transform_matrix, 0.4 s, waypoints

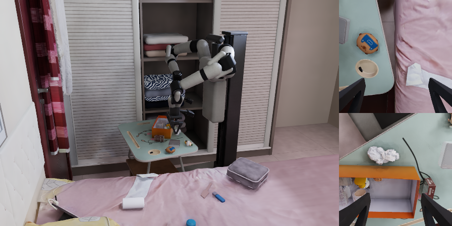R 233 -51 164, 1 1 -100, 46 89 1, 63. L 356 238 183, 1 0 -100, 14 99 0, 79. Camera 927 1695 851, -33 -88 -34, -94 35 0
right matrix: -0.887 0.463 0.008 0.233 0.463 0.886 0.010 -0.051 -0.002 0.013 -1.000 0.164; gripper: 0.063
left matrix: -0.989 0.145 0.007 0.356 0.145 0.989 0.000 0.238 -0.007 0.001 -1.000 0.183; gripper: 0.079

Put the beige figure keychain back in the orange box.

right matrix: -0.903 0.429 0.000 0.221 0.429 0.902 -0.044 0.035 -0.019 -0.040 -0.999 0.079; gripper: 0.064
left matrix: -0.990 0.143 0.008 0.356 0.143 0.990 0.000 0.238 -0.008 0.001 -1.000 0.183; gripper: 0.080
